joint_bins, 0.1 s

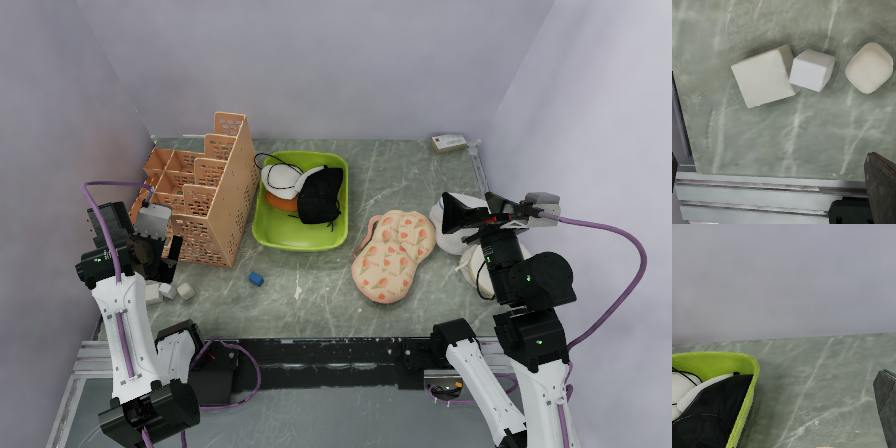R joints 14 23 55 -21 6 10, 191 -270 430, 97 13 20, 18 -96 -20, 90. L joints 23 47 55 -65 2 34, 162 390 196, 52 19 -84, -11 -95 -28, 84. Camera -188 1 957, 52 -4 -85, -2 -100 4

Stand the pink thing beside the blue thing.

128 128 128 128 128 128 255 133 139 135 132 132 127 239
